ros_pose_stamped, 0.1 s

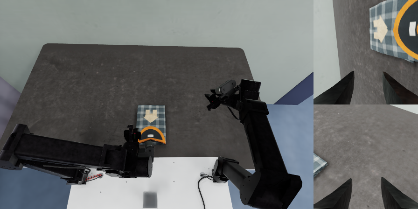R 316 -267 189, 66 45 -59, 56 -83 -1, 36. L 138 54 173, 81 -16 -56, -56 6 -83, 35. Camera -98 -17 832, 49 -2 -87, -1 -100 1
right_pose: {position: {x: 0.3163, y: -0.2670, z: 0.1893}, orientation: {x: -0.855, y: -0.259, z: -0.429, w: 0.136}}
right_gripper: {position: 0.0357}
left_pose: {position: {x: 0.1383, y: 0.0539, z: 0.1729}, orientation: {x: -0.578, y: 0.668, z: -0.368, w: 0.291}}
left_gripper: {position: 0.0348}

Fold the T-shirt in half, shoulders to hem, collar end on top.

right_pose: {position: {x: 0.3163, y: -0.2672, z: 0.1892}, orientation: {x: -0.855, y: -0.258, z: -0.429, w: 0.135}}
right_gripper: {position: 0.0361}
left_pose: {position: {x: 0.1382, y: 0.0554, z: 0.1736}, orientation: {x: -0.577, y: 0.669, z: -0.366, w: 0.292}}
left_gripper: {position: 0.0360}
